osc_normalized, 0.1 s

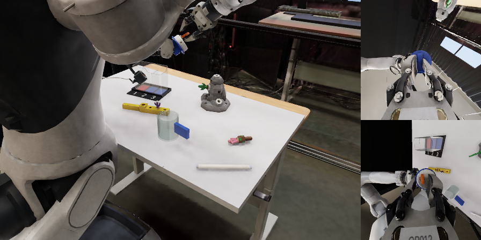R 457 -11 262, -3 75 -66, 11 -65 -75, 26. L 421 14 216, 59 -80 -11, 72 58 -39, 12. Camera -253 -539 490, 67 52 -53, 61 -79 0

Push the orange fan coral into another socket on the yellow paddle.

[0.000, 0.000, 0.000, 0.007, -0.001, -0.001, 1.00, 0.000, 0.000, 0.000, 0.000, 0.000, 0.000, 1.00]
